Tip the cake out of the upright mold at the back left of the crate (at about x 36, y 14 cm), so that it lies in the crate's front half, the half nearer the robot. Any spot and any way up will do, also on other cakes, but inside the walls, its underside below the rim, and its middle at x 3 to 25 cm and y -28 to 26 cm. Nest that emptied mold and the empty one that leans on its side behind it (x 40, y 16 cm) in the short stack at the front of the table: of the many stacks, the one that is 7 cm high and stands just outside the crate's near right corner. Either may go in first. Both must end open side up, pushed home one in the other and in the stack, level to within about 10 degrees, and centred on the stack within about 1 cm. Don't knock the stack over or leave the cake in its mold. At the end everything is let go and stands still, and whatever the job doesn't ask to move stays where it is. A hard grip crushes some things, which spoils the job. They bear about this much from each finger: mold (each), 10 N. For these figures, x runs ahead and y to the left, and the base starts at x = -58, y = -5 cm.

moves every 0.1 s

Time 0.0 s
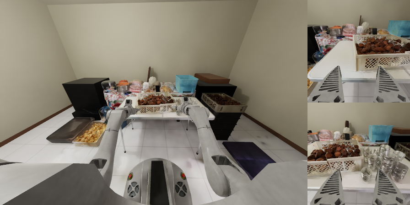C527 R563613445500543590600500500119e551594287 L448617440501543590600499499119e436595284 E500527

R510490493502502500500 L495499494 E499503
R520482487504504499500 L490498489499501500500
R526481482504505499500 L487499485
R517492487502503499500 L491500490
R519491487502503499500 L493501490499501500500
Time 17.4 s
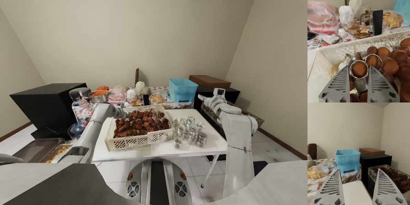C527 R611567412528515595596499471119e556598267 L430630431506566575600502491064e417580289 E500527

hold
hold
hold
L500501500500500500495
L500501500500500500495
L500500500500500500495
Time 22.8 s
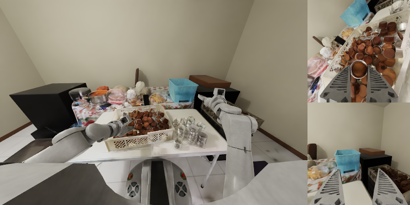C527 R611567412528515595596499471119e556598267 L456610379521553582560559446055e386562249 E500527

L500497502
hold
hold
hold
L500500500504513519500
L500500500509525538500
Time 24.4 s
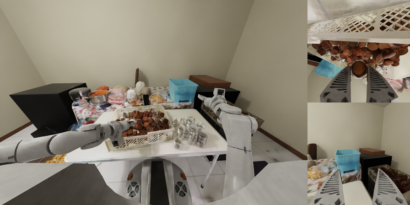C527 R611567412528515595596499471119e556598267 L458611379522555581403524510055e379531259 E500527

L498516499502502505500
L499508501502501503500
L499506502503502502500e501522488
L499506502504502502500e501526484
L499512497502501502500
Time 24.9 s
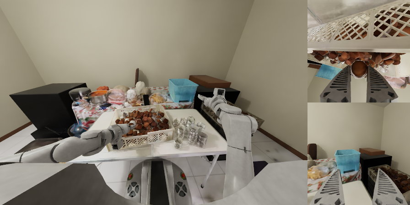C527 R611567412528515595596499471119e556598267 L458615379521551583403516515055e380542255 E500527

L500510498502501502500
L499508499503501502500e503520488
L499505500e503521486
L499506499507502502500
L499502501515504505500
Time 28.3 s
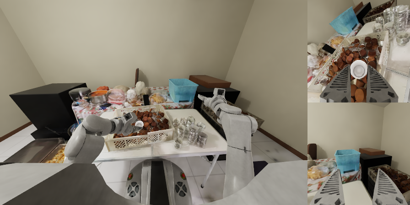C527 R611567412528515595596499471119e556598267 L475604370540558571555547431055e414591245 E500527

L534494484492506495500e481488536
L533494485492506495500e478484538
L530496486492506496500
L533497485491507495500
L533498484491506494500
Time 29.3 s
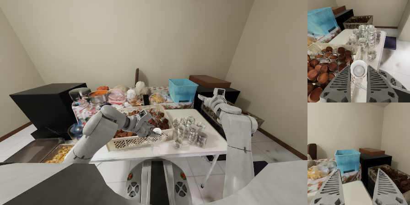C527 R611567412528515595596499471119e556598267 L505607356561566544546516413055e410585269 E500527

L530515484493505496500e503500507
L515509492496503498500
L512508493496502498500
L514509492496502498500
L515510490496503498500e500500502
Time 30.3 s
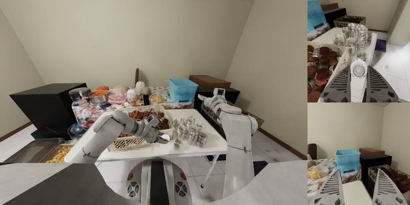C527 R611567412528515595596499471119e556598267 L518616350568566532540502409055e412586271 E500527

L507504494e498498502
L507504494498502499500
L505504496
L504502497
L503500497
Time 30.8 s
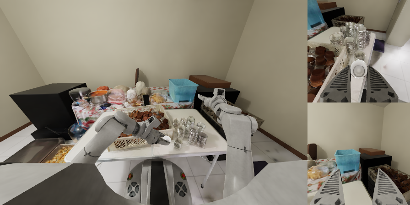C527 R611567412528515595596499471119e556598267 L520618348569566530539500408055e412586271 E500527

L502500498
L502500498
L502500498
L502500498
L501500498
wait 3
L514501505
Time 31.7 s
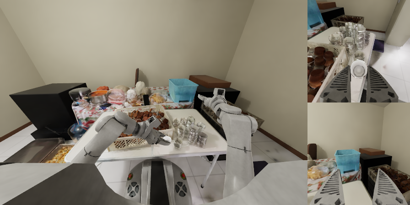C527 R611567412528515595596499471119e556598267 L522618348570566529538500408055e413586273 E500527

L528502511500501502500
L523500514
L522497517
L528501517501500502500
L523500513
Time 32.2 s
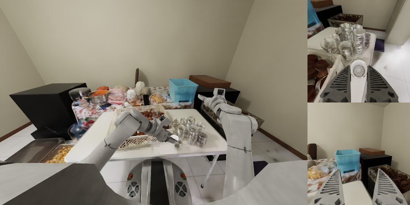C527 R611567412528515595596499471119e556598267 L535619353568568528537501407055e423586284 E500527

L521499511
L521502509499500501500e527503512
L519502509e525501512
L513500504
L506505504501500501500
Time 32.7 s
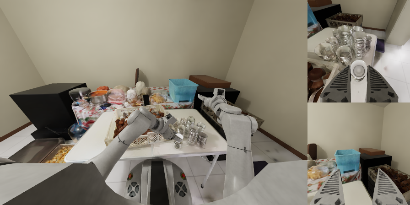C527 R611567412528515595596499471119e556598267 L543621356568569527536501407055e433587288 E500527

L503509504
L502509503
L501506502
L500506502
L499506502
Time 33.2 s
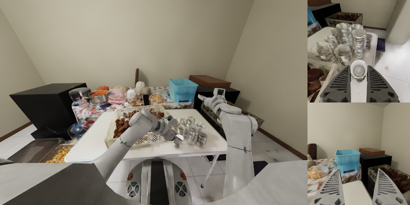C527 R611567412528515595596499471119e556598267 L544624357567569527536502407055e434588287 E500527

L499507502
L498507502
L498507503
L498505503
L498502502500499500514
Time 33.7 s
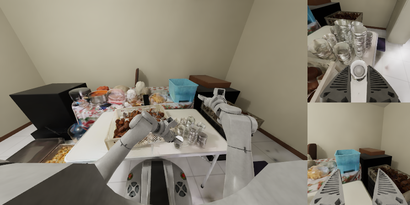C527 R611567412528515595596499471119e556598267 L544627357567569527536502407058e434589285 E500527

L499500502500499500510
L499500503500499500505
L498500503
L498500503
L498500502
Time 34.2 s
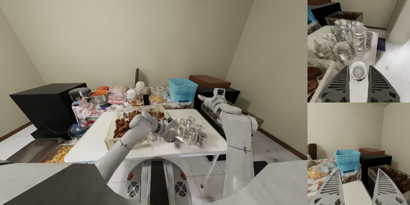C527 R611567412528515595596499471119e556598267 L544627357567569527536502407065e433589285 E500527

L499500502
hold
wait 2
L489483499502500496500
L478467498503499493500
L471463497503499493500
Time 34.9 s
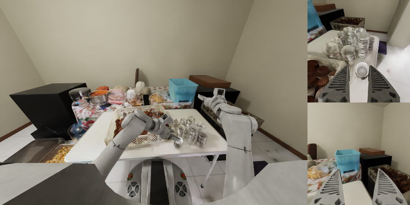C527 R611567412528515595596499471119e556598267 L537618359570564531539503408065e429590282 E500527

L467466500503498495500
L463467506503497497500
L461468509502497498500
L465474511502496499500e473486500
L470481511502496500500e475487500
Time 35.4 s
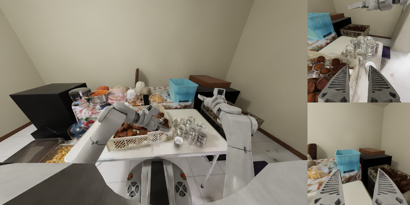C527 R611567412528515595596499471119e556598267 L519602364571559539545505411065e417586278 E500527

L470485513503496501500
L471490515502496501500
L473496515501496502500
L473498516501496502500
L473500519502495503500e485490498
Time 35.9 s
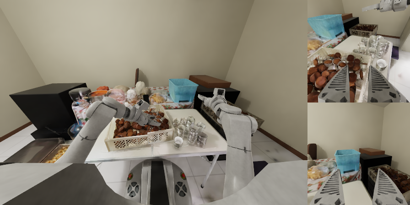C527 R611567412528515595596499471119e556598267 L504598373565559548553509416065e410582277 E500527

L473504520502495503500e486490498
L470505522502494504500
L482504513501497502500
L482504514501497502500
L476504519501495503500
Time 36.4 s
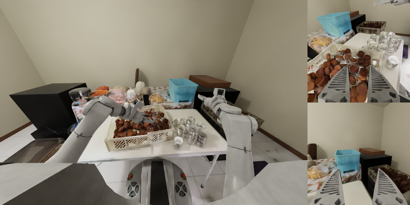C527 R611567412528515595596499471119e556598267 L492600382558560554560514421065e406580277 E500527

L471505522501493504500
L481502515501496502500
L481502515501496502500
L476503519501495503500
L471504523501494504500
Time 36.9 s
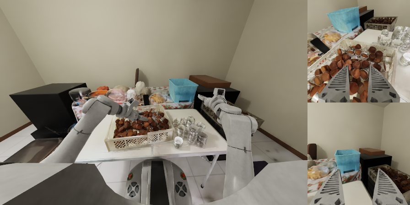C527 R611567412528515595596499471119e556598267 L481602390551562560566517427065e405578277 E500527

L481502515501496503500
L481501515501496503500
L476503520501495504500
L471504524501494505500
L483503514500497504500
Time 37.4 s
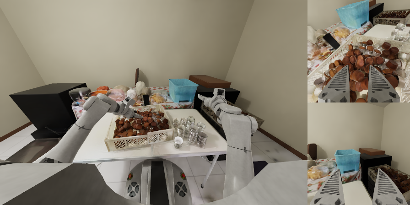C527 R611567412528515595596499471119e556598267 L468603400540564565572523434065e404575280 E500527

L483502514500496504500
L476504519500494505500
L471504523500494505500
L482502514500496503500
L482502515500496504500
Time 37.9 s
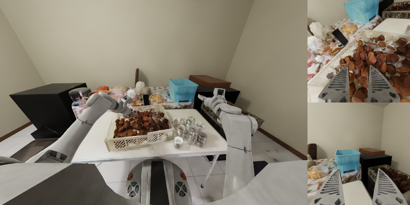C527 R611567412528515595596499471119e556598267 L457604408530566568575528440065e403572284 E500527

L478505519500495505500
L471504523500494505500e505495512
L482502515500496503500
L488505513499497503500
L482508518498495504500
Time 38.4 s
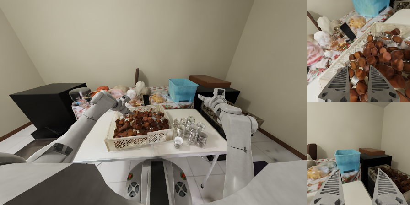C527 R611567412528515595596499471119e556598267 L445607417517569570578533448065e405570290 E500527

L474508523499494505500
L484504515500496503500
L486508514498496504500
L482514517496495505500
L478513520496494506500
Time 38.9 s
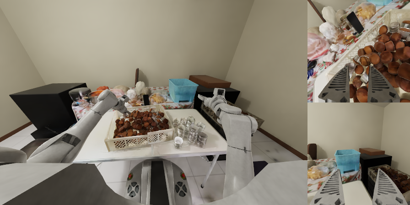C527 R611567412528515595596499471119e556598267 L434613426505573568580538454065e408566297 E500527

L486507515498496504500e513498514
L490507512498497503500e513500511
L496511510497498501500
L495510510498498502500
L494506509499499503500
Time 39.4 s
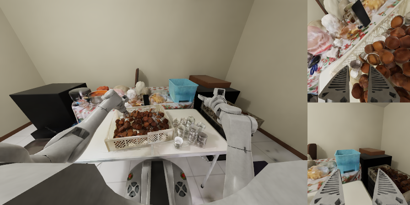C527 R611567412528515595596499471119e556598267 L428617431497575566581540458065e413564303 E500527

L496506507498499502500
L496504506
L498502506499499501500e509502505
L498503505e510503504
L504505504499500500500
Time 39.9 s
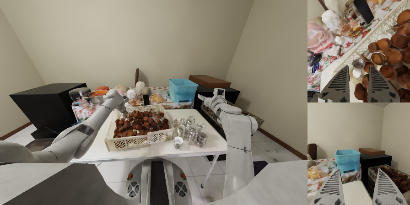C527 R611567412528515595596499471119e556598267 L425619434493577564581541459065e416563306 E500527

L501504503
L499503503499500501500
L500502502
L502500502
L502499501
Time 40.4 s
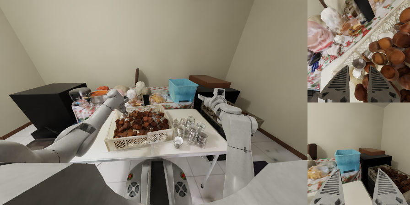C527 R611567412528515595596499471119e556598267 L424621434492578563581541459065e418562307 E500527

L502500501
L502500501
L502500501
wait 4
L499509506497497504500
L498516510494495507500
L501512510494495505500
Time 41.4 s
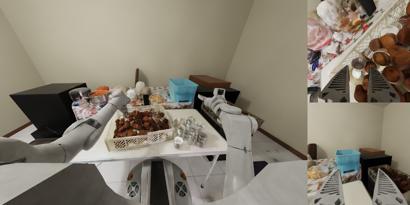C527 R611567412528515595596499471119e556598267 L424625436486580559580544459065e422559312 E500527

L500507510496496504500
L500507509497497503500
L501507507497498502500
L502504504
L503503504e509500502
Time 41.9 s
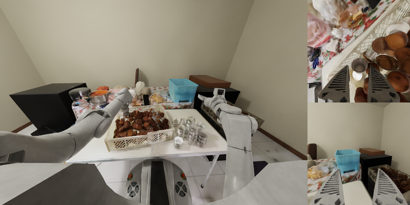C527 R611567412528515595596499471119e556598267 L422628440478582554580547461065e431552319 E500527

L501505503e507503501
L505509501
L502508501
L500506503
L500506504
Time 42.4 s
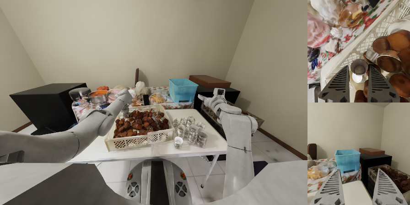C527 R611567412528515595596499471119e556598267 L422631441478582553579547461065e434552320 E500527

L501503502
L502501500
hold
hold
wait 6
L500500500500500500495
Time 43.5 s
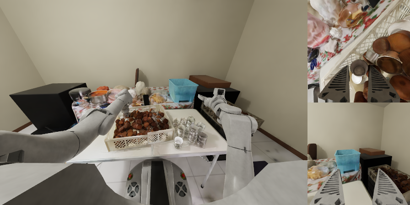C527 R611567412528515595596499471119e556598267 L422632442479582553580546461064e434551320 E500527

L500500500500500500495
L500500500500500500495
L500500500500500500495
L500500500500500500495
hold
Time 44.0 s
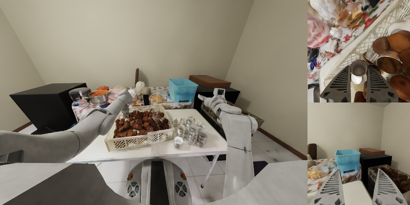C527 R611567412528515595596499471119e556598267 L422632442479582553580546461055e434551320 E500527

hold
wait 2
L500500500500500500495
L500500500500500500495
L500500500500500500495
L500500500500500500495
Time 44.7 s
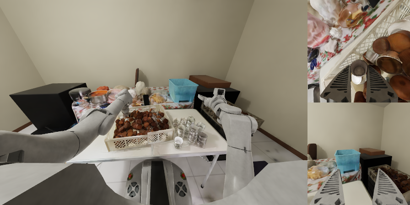C527 R611567412528515595596499471119e556598267 L422632442479582553580546461053e434551320 E500527

L500500500500500500495
L500500500500500500509
hold
hold
hold
L503487496
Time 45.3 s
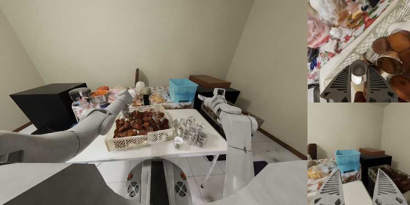C527 R611567412528515595596499471119e556598267 L423631441479582553580546461054e433551320 E500527

L506475492501501499500
L508464488502504498500
L506460485503505497500
L506455483504506495500
L508452481505507494500
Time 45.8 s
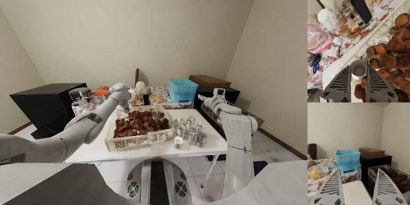C527 R611567412528515595596499471119e556598267 L430612435492581558580540456054e423555315 E500527

L502470489504504498500e480502489
L496491496
L498501499
hold
hold
hold
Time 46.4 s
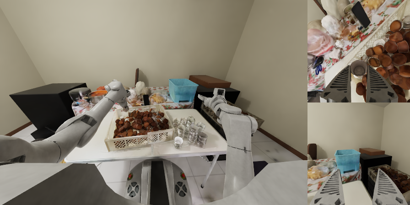C527 R611567412528515595596499471119e556598267 L430607433493580560579541455054e418555312 E500527

hold
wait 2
L511498490502504496500
L522496480505508492500
L521501478504508493500
L523504475504508494500
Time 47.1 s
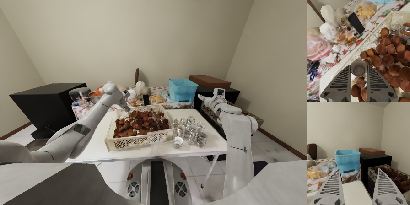C527 R611567412528515595596499471119e556598267 L436605427505576565579537451054e413563303 E500527

L527501474505509492500
L524503476504508493500e486519470
L524505475503508494500e487515472
L521500474503508494500
L523501475503508494500
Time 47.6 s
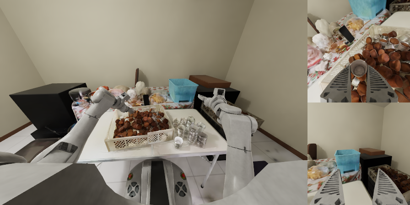C527 R611567412528515595596499471119e556598267 L448603415524568569575532442054e408573289 E500527

L526503474502508493500
L530503472502508493500
L530503473501508493500e494511475
L530503473501508493500e493508476
L523501474502507494500
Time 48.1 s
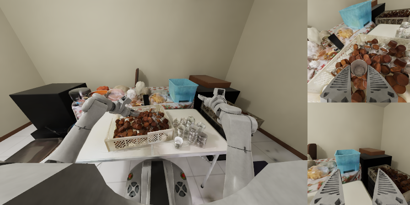C527 R611567412528515595596499471119e556598267 L461603403541562567571525434054e406579277 E500527

L526502473501508494500
L529502472500508494500
L530501472500508494500
L529500472501508494500e494503480
L529500472500507495500e492499483
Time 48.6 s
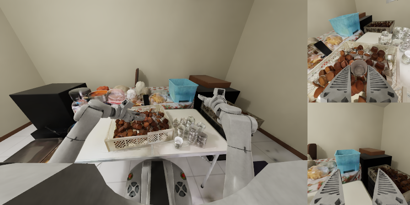C527 R611567412528515595596499471119e556598267 L476602390556555561563519425054e406583267 E500527

L524502473499506497500
L526501474499507497500
L527500473498507497500
L528499472498507497500
L529500472498507498500e493495496
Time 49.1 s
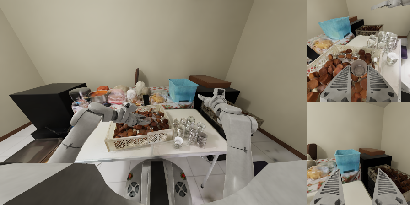C527 R611567412528515595596499471119e556598267 L488601377565554553555515418054e405584263 E500527

L530501471497507498500e492494498
L525502473497506499500
L526501474498506499500
L527505473497506499500
L528508472497507499500
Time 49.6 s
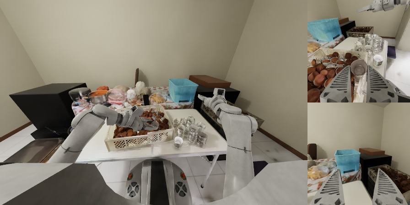C527 R611567412528515595596499471119e556598267 L500602366571554545547512412054e404583262 E500527

L525509474497506500500e497497500
L525512475497506500500e497497500
L522516478498505501500
L521515479498504500500
L512509487
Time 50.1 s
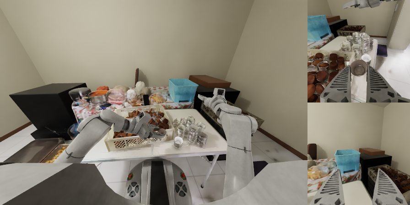C527 R611567412528515595596499471119e556598267 L512608354575556536538507408054e404583262 E500527

L509509491499502501500
L510512491
L509512492500502501500
L508510493
L506509494
